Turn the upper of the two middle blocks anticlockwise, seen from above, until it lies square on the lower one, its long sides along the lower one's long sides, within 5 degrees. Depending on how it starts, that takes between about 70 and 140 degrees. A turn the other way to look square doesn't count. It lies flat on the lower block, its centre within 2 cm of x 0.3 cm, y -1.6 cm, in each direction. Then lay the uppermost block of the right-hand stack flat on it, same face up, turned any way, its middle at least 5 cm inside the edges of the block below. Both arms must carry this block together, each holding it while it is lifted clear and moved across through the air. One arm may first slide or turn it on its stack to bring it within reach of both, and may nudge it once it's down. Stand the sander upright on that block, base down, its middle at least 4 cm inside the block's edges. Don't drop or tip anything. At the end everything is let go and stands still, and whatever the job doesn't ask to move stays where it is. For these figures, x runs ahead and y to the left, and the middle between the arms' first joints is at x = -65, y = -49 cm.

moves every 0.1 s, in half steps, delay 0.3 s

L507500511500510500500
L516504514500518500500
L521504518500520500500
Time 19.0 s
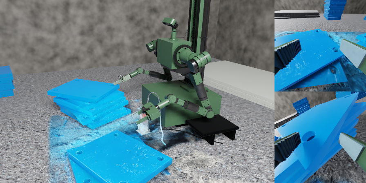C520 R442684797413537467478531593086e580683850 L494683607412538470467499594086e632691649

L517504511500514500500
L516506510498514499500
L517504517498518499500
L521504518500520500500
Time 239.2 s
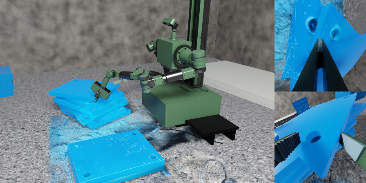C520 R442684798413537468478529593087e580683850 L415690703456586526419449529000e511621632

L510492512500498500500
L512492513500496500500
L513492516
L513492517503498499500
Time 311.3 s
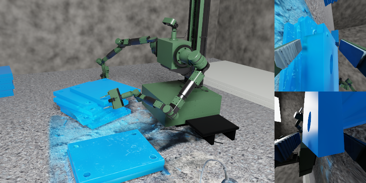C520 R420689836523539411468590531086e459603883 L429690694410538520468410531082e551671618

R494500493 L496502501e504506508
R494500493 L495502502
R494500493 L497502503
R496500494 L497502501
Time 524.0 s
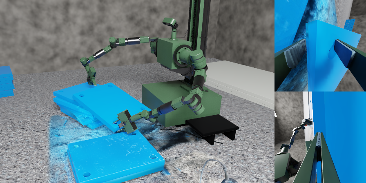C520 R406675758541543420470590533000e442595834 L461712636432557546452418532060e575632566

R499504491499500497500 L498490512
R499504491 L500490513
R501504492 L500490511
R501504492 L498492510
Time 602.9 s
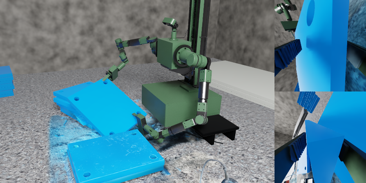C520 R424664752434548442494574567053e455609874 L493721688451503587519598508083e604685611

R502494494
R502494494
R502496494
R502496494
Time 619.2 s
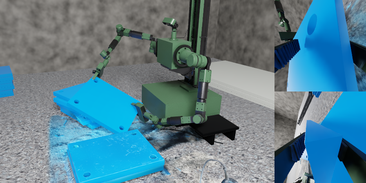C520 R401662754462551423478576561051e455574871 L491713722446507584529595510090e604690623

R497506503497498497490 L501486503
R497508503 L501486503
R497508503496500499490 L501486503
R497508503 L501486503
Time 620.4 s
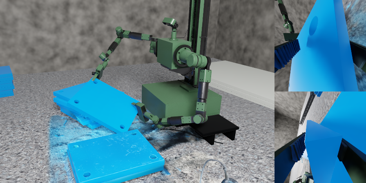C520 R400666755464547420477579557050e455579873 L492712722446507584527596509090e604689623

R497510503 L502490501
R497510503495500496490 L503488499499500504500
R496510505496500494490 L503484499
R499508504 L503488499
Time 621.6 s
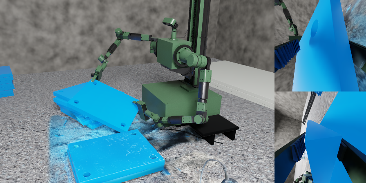C520 R398669756466544417480583552049e454583873 L494709721447507584525597507090e605688620

R499508502 L502488501
R499508504498502495490 L500488500
R497508503498502495490 L501488498497500503500
R499508502 L501490498
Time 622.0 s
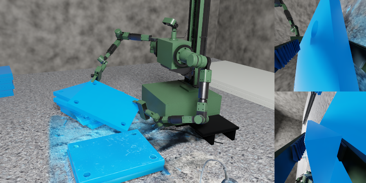C520 R398670757467543416481585550049e454584873 L494707721447508585525597507090e605688618

R499506504498502495490 L500490500
R499506504 L500490500
R499504502 L500492500
L500494500
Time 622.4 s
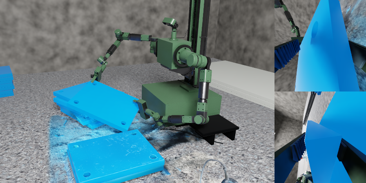C520 R397671757468542415482585549049e454585873 L495706721447509585524597505090e604687617

L498494499
L498496499
L500494500
L500494500
L498494499
L499494502
L499494502
L498496499
L498496499
L500494500
L500494500
L497494501
R500500500500500500526 L497496501
R500500500500500500526 L498496499
R500502500502496505518 L500494500
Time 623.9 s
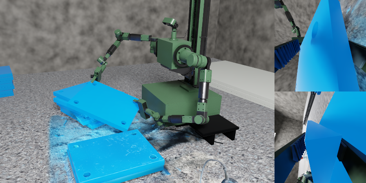C520 R397671757468542415483586549049e454585872 L495706721447508585524597505090e604687617

L500494500
L498494499
L497494501
hold
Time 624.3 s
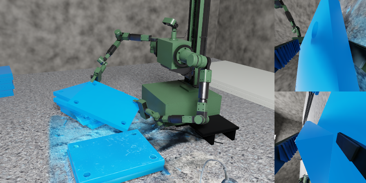C520 R397673759467543416487586549074e454585872 L495706721447508585524597505090e604687617

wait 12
L500496500
L500496500
L500494500
R500502500503500499500 L500492500
R498504499 L501490498
R498504499503502497500 L501490498499502502500
R497508501504502495500 L503488499
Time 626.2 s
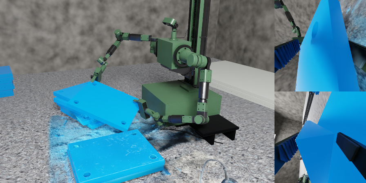C520 R397673758468544416486586550074e453584872 L495706721447509584524597505090e604687616

R497506501504502495500 L501488498
R497508501504502495500 L501488498497500501500
R496508501504502495500 L503486499
R496508501506502496500 L503486499
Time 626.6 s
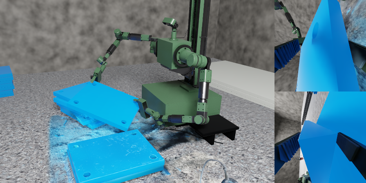C520 R397674758468546417489585552074e453582870 L495704720448509585524597505090e604686614

R498508499506500496500 L501488498497502501500
R498506499 L501490498
R498504499503502497500 L501488498
R497506501 L501490498
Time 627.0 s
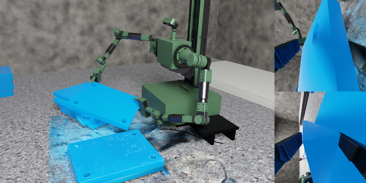C520 R396676758469550419492583555074e452580867 L496702720448510585524597503090e603685612

R497506501503500497500 L501490498499500504500
R499508502502500494500 L500490500
R498506499 L501488498497500503500
R498506499 L499490497
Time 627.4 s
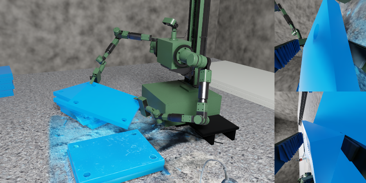C520 R395678759469552420495582556074e451578864 L496700720449510585524597503090e602684610

R497506501501502498500 L499490497
R499506502499502496500 L501490498
R499504502 L501492498
R499506502 L498494499
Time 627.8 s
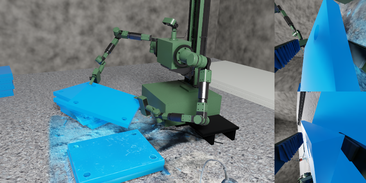C520 R395678758470553420496583556074e450578863 L497699720449511585523597502090e601684609

R499506502499500497500 L498494499
R499504502 L499494497497500501500
L499494497
L498496499
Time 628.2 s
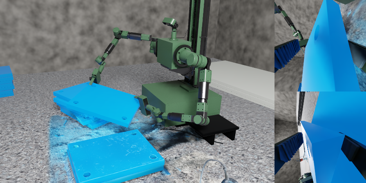C520 R395679759471552420497583555074e450578862 L497698720449511585523597502090e601683608

hold
hold
L499498497
L498496499
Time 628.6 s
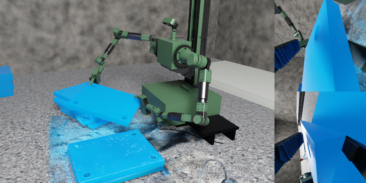C520 R394679759471553420498583556074e450578862 L497697720449511585523597501090e600683607

hold
hold
hold
hold
L497498497
hold
hold
R498500499
R496498499
R496498501
R497498501
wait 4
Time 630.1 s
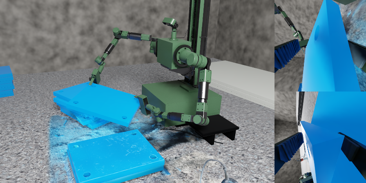C520 R394679759471553420498583556074e450578861 L497697720449511585523597501090e600682607

R500500500500500500460
R498500499500500500460
R498498499498500499460
R500500500500500500460
R500500500500500500460
hold
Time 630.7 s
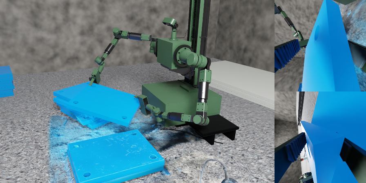C520 R394679759471553420498583555059e450578861 L497697720449511585523597501090e600683607

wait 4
R500502500 L498500499
R502502501 L500502500
R501502503 L498502499
R501504503 L498504499
R501504503 L498504499
R501506503 L500504500
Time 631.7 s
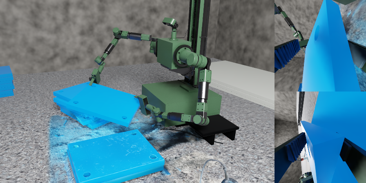C520 R394679759472552420498583555058e450578861 L497697720449511586523597501090e601683607

R501506503 L500506500
R501506503 L500506500
R501508503 L500506500
R501508503 L501508498
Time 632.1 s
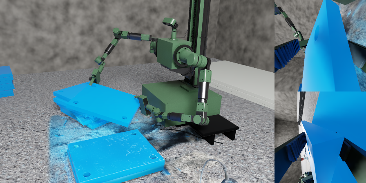C520 R394679759472551419497584554058e450579862 L497698720449511586522597501090e601683608

R502508505 L501510498
R502508505 L498510499
R501508504 L500510500
R501510504 L501510498
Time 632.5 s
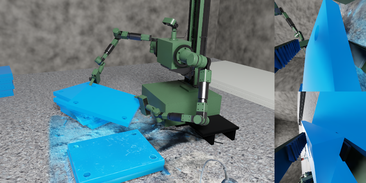C520 R394679759471551419497584554057e450579862 L497698720449510586521598501089e601684609

R502510505 L501510498
R501508504 L501512498
R498508506 L500512500
R501508504 L502510501
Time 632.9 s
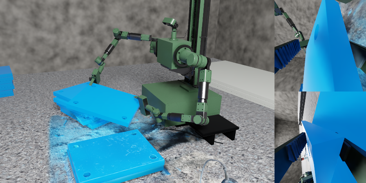C520 R394679759471550419497584553057e450580863 L496698720449509586520598501088e601684609

R501506504 L503510499
R501506504 L501510498
R501508504 L500508500
R501506504 L502506501
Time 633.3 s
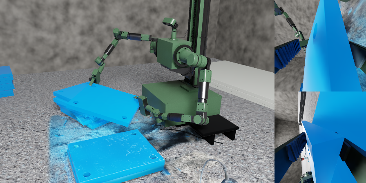C520 R394679759471550418497584553057e450580863 L496699720449509585520598501088e602684610

R501506504 L503506499
R499508504 L503506499
R499508504 L501504498
R501506504
R501506504
R501508504
R501506504
R501508504
R499508504
R499506504
R501506504
R501508504
R500508506 L500502500
R501508504 L500504500
R501506504 L503506499
R501506504 L504506495
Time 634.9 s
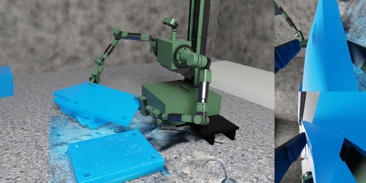C520 R394679759471550418497584553057e450580863 L496699720449510585521598502088e602684610

R499506504 L507504488
R498508506 L511502481
R501508504 L515500478
R501508504 L515498476
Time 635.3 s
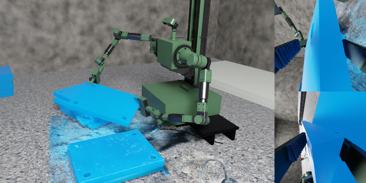C520 R394679759471550418497584553057e450580863 L497700719449509585521598502088e604684610

R501506504 L515496476
R501506504 L513498477
R501508504 L514496480
R500508506 L515494478
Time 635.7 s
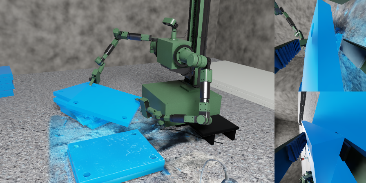C520 R394679759471550418497584553057e450580863 L500700714449510585521598502088e607683608

R500508506 L515494476
R499506504 L515494476
R499506504 L511496481
R501508504 L504494482506496485500
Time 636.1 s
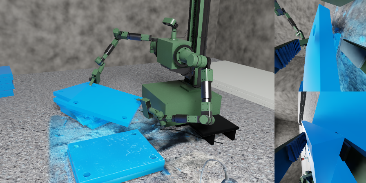C520 R394679759471550418497584553057e450580863 L502699709449510585521598502088e611681604

R501508504 L503492480513492471500
R501506504 L502490477514492469500e503480469
R501506504 L500492477514492467500
R498508506 L498492476514490469500
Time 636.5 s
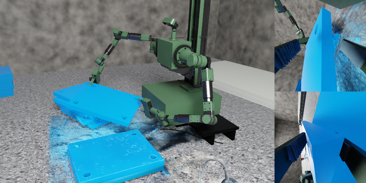C520 R394679759471550418497584553057e450580863 L504698706448511585529596506088e613679601

R498508506 L499492474513490471500
R501506504 L500492477513490471500
R501508503 L498492476515488469500
R501508504 L499492474515488469500
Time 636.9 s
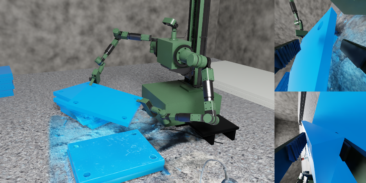C520 R394679759471550418497584553057e450580863 L504696700445515582553583520088e613673593

R501506504 L499492474515488469500
R501506504 L497492473515486469500
R500508506 L497490473515486469500
R498508506 L498494482509492482500
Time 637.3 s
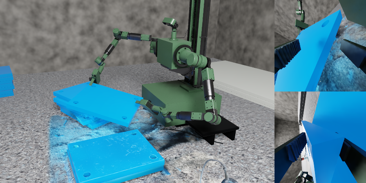C520 R394679759471550418497585553057e450580863 L504694695442519579568565534088e612668587

R499508504 L496494482508492484500
R501506504 L497492478513488475500
R501508504 L497490473515484471500
R501508504 L495490473515484471500
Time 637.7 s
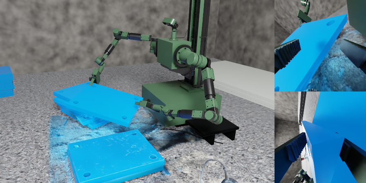C520 R394679759471550418497584553057e450580863 L504693691439523576575548545088e611663581

R500506506 L495490473516484474500
R501506504 L493492472516482474500
R499508504 L495494473517480472500
R499508504 L495492473519480473500
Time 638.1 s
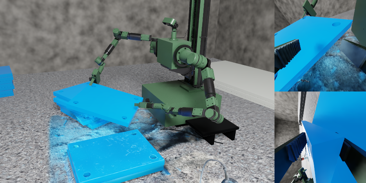C520 R394679759471550418497585553057e450580863 L503691685436527572576526559088e611658577

R501508504 L494494475517482476500
R500508506 L494496475516482478500
R500506506 L496498475517482476500
R501506504 L496498475520480475500e507490494
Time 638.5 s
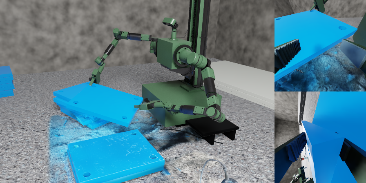C520 R394679759471550418497585553057e450580863 L502690680432531566570502571088e612655575

R501508504 L493498472521478478500
R501508504 L493500472518478479500
R499508504 L496504475521478478500
R499506504 L497502478520478480500
